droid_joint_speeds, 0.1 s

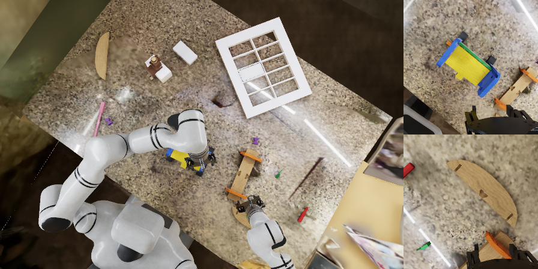R joints 35 38 -119 -121 -86 -73 5, 262 -273 82, 14 7 -99, -75 66 -6, 58. L joints -118 -88 128 30 67 107 82, 298 -59 231, -18 -18 -97, 68 -73 1, 61. Camera 292 -54 1163, 10 5 -99, 48 -88 1

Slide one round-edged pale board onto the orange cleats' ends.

[-0.22, -0.10, 0.02, 0.02, 0.09, -0.01, -0.96, 0.05, 0.00, 0.00, 0.00, 0.00, 0.00, 0.00, 0.00, 0.00]
